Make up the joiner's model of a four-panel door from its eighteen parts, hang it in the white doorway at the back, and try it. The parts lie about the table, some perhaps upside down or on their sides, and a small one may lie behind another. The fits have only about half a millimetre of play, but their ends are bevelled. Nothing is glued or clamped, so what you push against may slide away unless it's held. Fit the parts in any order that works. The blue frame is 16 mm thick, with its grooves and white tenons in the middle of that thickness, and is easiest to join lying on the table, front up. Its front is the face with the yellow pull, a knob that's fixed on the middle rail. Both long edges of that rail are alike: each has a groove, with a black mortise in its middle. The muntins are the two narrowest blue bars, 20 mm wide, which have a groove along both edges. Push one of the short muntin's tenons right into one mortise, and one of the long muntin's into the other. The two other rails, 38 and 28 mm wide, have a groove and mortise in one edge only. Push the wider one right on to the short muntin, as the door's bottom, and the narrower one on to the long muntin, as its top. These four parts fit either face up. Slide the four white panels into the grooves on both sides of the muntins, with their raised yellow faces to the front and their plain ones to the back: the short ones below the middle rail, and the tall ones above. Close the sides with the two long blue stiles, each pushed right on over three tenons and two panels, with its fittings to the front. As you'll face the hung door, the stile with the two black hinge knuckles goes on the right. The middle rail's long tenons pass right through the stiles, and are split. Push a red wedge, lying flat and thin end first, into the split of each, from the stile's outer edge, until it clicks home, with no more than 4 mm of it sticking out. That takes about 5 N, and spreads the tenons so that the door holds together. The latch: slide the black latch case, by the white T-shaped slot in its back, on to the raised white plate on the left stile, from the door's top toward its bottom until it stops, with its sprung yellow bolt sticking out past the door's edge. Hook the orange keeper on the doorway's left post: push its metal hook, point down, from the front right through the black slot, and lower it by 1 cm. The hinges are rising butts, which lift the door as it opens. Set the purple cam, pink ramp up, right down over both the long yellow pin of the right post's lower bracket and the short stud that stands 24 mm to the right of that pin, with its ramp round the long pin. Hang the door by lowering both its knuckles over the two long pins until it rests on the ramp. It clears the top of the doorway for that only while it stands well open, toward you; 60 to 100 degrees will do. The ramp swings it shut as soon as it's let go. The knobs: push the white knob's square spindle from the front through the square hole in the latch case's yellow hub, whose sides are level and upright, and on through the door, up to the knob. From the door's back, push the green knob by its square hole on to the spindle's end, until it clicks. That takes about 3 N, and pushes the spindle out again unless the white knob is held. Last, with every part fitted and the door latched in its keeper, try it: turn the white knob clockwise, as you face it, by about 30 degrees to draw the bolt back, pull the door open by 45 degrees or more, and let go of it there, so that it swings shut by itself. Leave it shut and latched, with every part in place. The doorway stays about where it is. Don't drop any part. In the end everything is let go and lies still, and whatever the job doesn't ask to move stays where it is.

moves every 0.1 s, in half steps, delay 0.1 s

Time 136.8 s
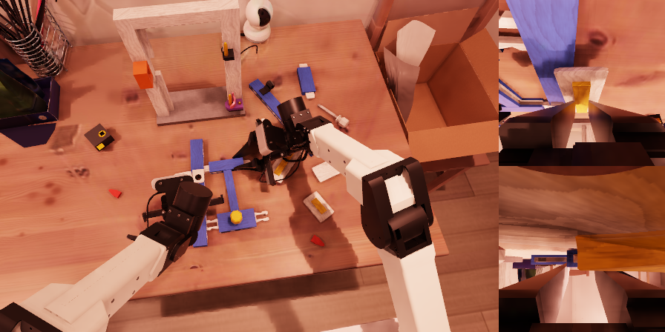C566 R491685333414550486516499401028 L462682312485573567402499479016

R504514503499502494490 L519510490494510497500
R504514503500502496490 L519510490494510497500
R504514503502504495490 L519510490494510497500
R504514503502504495490 L519506490493510495500
R505514504499504494490 L519504490493508495500
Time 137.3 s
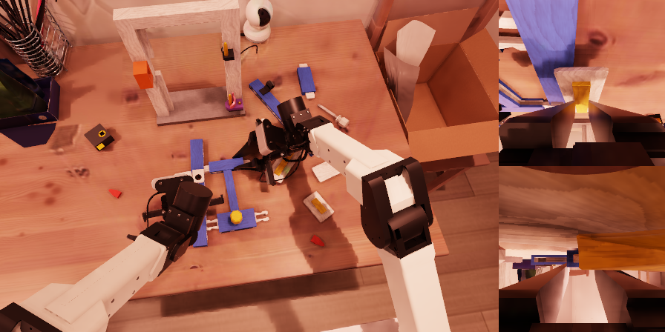C566 R491685333414550486516499401028 L462682312485573567402499479016

R505514504499502494490 L518504491495508496500
R504514503499502494490 L519506492497508495500
R504514503500502496490 L518504495497508495500
R504514503500504496490 L518504495497508495500
R504514503502502495490 L518506495495508496500
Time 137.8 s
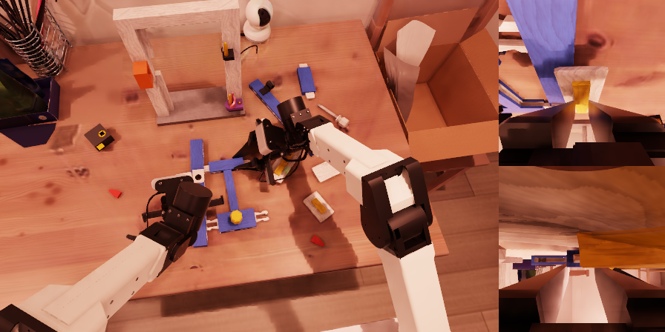C566 R491685333414550486516499401028 L462682311486574566402499480016

R504514503500502496490 L518504495497508495500
R504514503499502494490 L518504495497508495500
R504514503500502496490 L518504495497508495500
R504514503 L518504495497508495500
R504514503500504496490 L519504497497508495500
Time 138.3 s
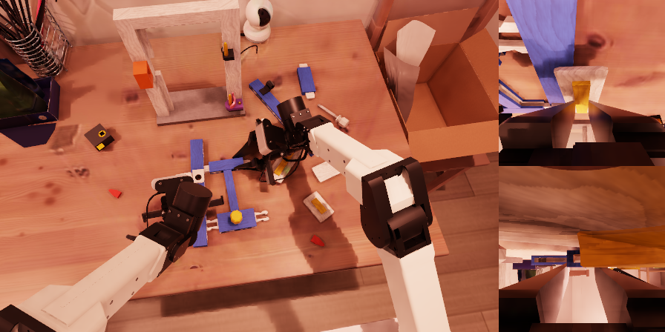C566 R491685333415550486516499401028 L462682311486574566402499480016

R504514503502504495490 L519502497497508495500
R504514503500502496490 L519500497497508495500
R504514503499502494490 L519500497497506495500
R504514503499502494490 L517502498497506495500
R504514503500502496490 L517500498497506495500
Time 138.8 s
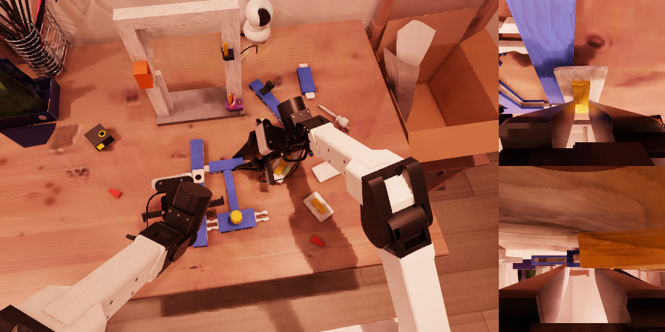C566 R491685333414550486516499401028 L462682311486574566402499480016

R504514503 L517500498497506495500
R504514503 L517500498499506494500
R504514503 L517500498500506496500
R504514503 L515500499500506496500
R504514503500504496490 L515502499500506496500
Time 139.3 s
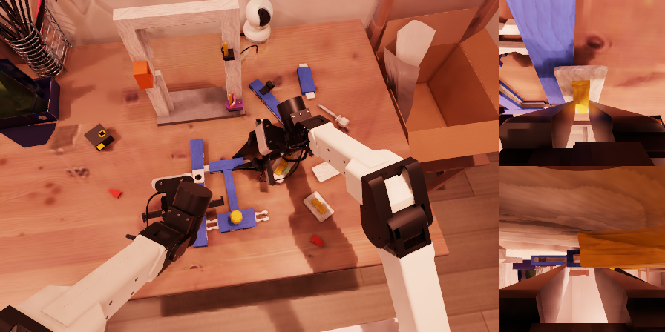C566 R491685333415550486516499401028 L462682311486575565402499481016

R504514503 L516500501500506496500
R504514503500502496490 L516500501500506496500
R504514503499502494490 L515500499500506496500
R504514503499502494490 L516500501500506496500
R504514503500502496490 L516498501498506496500
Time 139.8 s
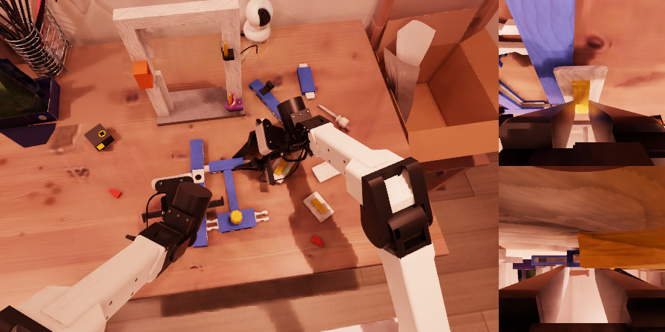C566 R491685333415550486516499401028 L462682311486574565402499481016

R504514503500504496490 L516496501498504496500
R504514503 L515498499500504496500
R504514503500502496490 L516498501502504495500
R504514503499502494490 L516496501502504495500
R504514503499502494490 L516496501500504496500
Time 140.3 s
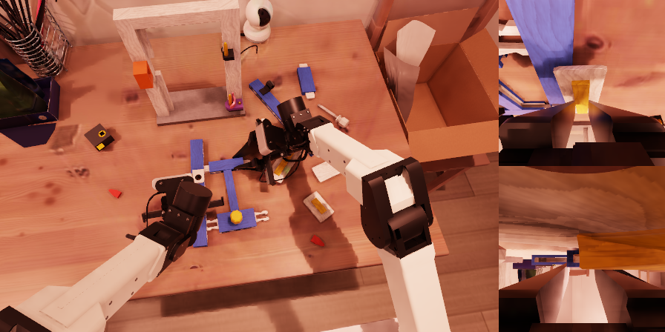C566 R491685333414550486516499401028 L462682310486575565402498481016

R504514503500502496490 L516498501500504496500
R504514503 L516498501502504495500
R504514503 L514496501502504495500
R504514503 L514498501502504495500
R504514503 L514498501500504496500
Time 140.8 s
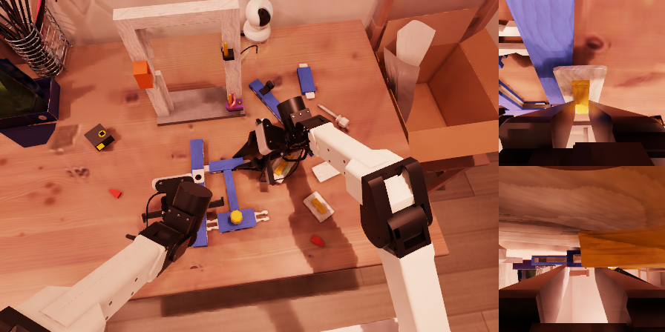C566 R491685333415550486516499401028 L462682310486575565402498481016

R504514503502504495490 L514496501500504496500
R504514503502504495490 L514496501500504496500
R504514503500504496490 L514494501502504495500
R504514503499502494490 L514494501502504495500
R504514503499502494490 L514494501502504495500
